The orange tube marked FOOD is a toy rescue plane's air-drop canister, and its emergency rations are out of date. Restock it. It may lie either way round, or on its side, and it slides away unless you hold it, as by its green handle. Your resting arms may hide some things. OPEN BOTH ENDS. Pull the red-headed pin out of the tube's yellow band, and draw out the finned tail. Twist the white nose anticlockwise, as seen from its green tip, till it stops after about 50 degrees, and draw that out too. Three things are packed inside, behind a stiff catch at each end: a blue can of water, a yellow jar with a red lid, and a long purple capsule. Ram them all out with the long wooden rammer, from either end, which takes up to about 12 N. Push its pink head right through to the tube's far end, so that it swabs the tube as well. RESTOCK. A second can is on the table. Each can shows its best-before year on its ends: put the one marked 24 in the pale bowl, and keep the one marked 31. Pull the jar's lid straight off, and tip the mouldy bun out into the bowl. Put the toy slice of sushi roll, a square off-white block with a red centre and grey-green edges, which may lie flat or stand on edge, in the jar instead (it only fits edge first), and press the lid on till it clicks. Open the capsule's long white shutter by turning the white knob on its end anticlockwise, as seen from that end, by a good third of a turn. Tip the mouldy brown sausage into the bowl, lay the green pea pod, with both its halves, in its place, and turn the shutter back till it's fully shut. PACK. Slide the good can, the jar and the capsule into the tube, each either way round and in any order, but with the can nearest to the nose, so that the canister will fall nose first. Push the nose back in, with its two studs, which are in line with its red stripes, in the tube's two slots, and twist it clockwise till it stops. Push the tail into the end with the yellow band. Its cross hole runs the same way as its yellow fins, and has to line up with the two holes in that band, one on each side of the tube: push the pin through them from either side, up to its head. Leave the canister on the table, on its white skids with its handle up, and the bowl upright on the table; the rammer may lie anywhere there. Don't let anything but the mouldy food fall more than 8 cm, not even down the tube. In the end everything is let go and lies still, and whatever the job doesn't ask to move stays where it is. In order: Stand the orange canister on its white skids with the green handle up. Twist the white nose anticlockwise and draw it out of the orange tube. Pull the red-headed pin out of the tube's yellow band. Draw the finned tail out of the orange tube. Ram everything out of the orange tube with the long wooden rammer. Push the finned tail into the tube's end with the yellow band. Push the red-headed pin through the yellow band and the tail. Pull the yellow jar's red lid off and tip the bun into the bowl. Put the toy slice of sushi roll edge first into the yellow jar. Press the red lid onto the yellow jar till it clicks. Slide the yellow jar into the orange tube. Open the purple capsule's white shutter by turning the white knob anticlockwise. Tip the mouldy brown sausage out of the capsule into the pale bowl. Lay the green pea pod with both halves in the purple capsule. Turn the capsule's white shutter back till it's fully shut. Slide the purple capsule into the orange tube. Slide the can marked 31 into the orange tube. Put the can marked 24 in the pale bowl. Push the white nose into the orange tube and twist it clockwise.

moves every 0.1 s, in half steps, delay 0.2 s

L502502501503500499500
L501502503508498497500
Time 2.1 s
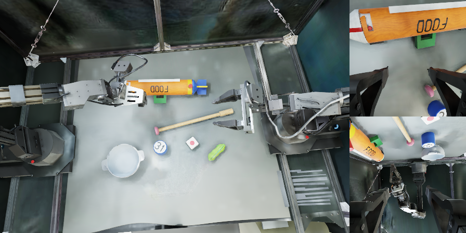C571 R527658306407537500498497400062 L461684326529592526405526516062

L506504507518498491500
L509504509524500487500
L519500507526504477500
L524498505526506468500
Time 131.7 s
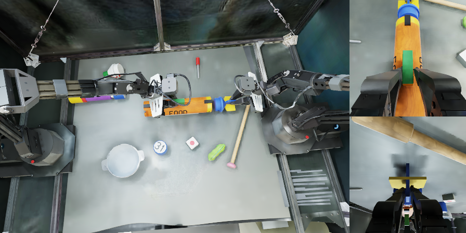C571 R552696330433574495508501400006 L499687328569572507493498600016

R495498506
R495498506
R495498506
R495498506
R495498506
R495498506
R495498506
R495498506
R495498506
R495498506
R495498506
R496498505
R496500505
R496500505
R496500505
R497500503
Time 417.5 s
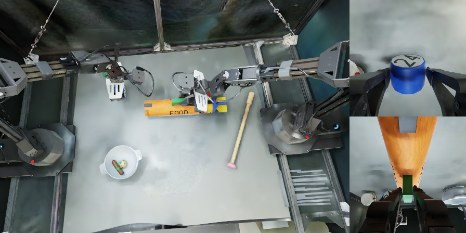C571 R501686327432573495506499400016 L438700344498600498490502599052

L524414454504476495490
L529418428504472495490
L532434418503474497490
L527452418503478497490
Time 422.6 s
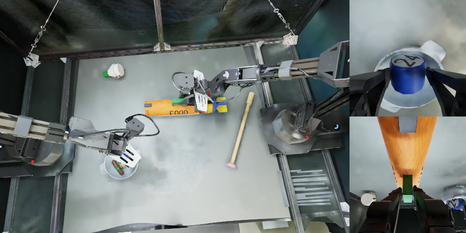C571 R501686327432573495506499400016 L451694277501600500418500557052

L498512499
L499508497
L498504499
hold
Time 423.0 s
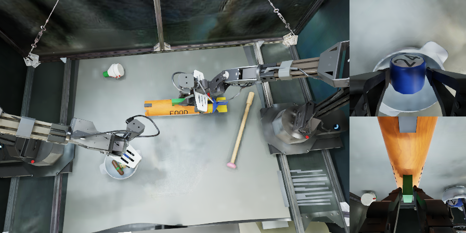C571 R501686327432573495506499400016 L451696277501600500418501557052

hold
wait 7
L498502499499500502514
L500500500500500500506
hold
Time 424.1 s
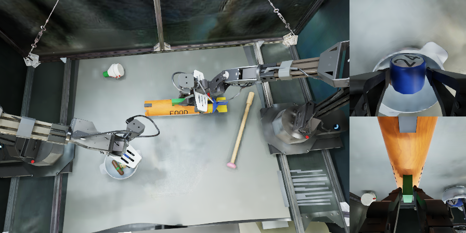C571 R501686327432573495506499400016 L450696277501600500418501557053

L504498502
L505496503
L504496502
L505496503
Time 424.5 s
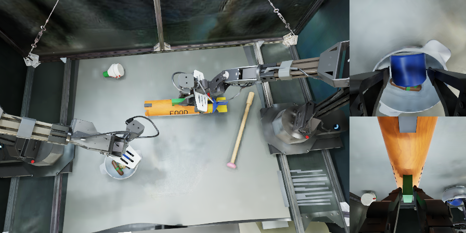C571 R501686327432573495506499400016 L450697276500600500418500557058

L504496502
L505496503
L504496502
L505484503
L505472503
L507450503
L513430506501500494500
L508420517503504488500
L503420528506510483500
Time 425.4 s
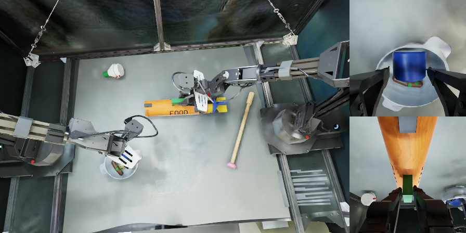C571 R501686327432573495506499400016 L449692276499600500418499557058

L494434550509516476500
L482452571513518473500
L486472558510510478500
L481486560511510481500
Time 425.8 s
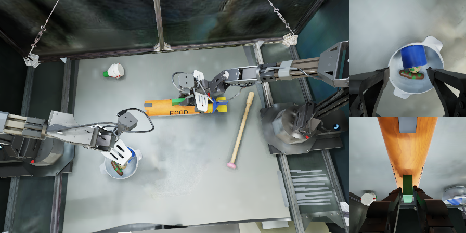C571 R501686327432573495506499400016 L446681284511599505424505565058

L473494567512516479500
L472494575512516479500
L471496577512514479500
L466502577512514479500
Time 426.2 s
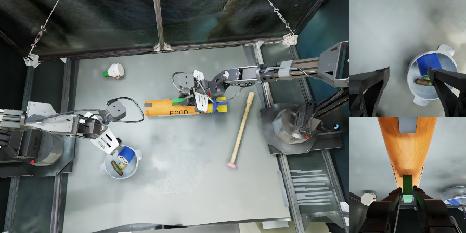C571 R501686327432573495506499400016 L441680293522597509430509571058

L466504573512512479500
L466504573510510478500
L466506573511512481500
L476504557507506485500
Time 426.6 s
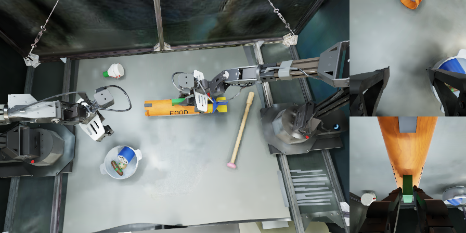C571 R501686327432573495506499400016 L435682305534593513440511579058

L477506553507504485500
L477508555507508485500
L475508563508506484500
L475506563506502483500
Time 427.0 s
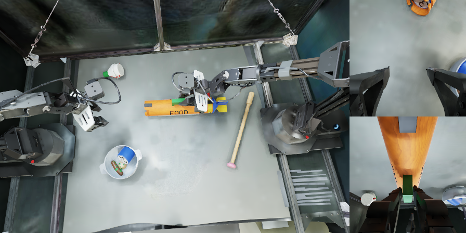C571 R501686327432573495506499400016 L430684314542589514448511585058

L478506558506502483500
L478508556505502485500
L478512556504502486500
L479510559505504485500
